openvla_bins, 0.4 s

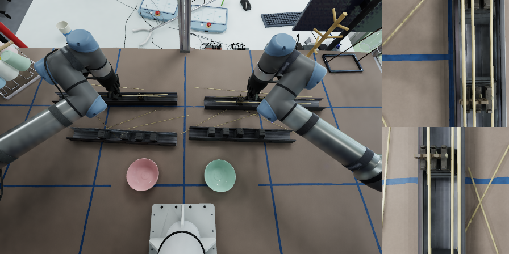R 273 -140 810, -2 37 93, 0 93 -37, 2. L -344 -154 813, -2 36 93, -1 -93 36, 2. Camera 808, 2 -37 -93

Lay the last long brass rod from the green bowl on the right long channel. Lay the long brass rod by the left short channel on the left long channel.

131 126 139 128 128 128 1 128 128 128 128 128 128 1
